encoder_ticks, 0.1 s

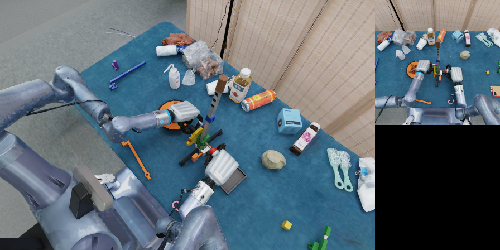R joints 66 -113 -14 -76 -27 102 -2, 446 -84 92, 38 69 -61, 87 -6 48, 30, tips -8 95 117, -22 122 143, -24 79 88, -41 80 80, -57 82 66. L joints -54 -104 -40 -96 10 67 71, 455 36 89, 1 -51 -86, 100 -5 4, 21, tips 0 98 118, 19 117 147, 19 78 80, 37 82 73, 54 83 64. Camera 181 -221 850, 32 34 -89, 73 -68 0
2799,759,1894,1181,1739,3210,2030,30,-8,95,117,-22,122,143,-24,79,88,-41,80,80,-57,82,66,1428,864,1591,956,2167,2812,2857,21,0,98,118,19,117,147,19,78,80,37,82,73,54,83,64

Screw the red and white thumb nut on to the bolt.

2809,750,1904,1188,1745,3206,2020,0,-8,95,117,-22,123,143,-24,79,88,-41,80,79,-57,83,66,1428,864,1591,956,2167,2812,2857,0,0,98,118,19,116,147,19,78,80,37,82,73,54,83,64
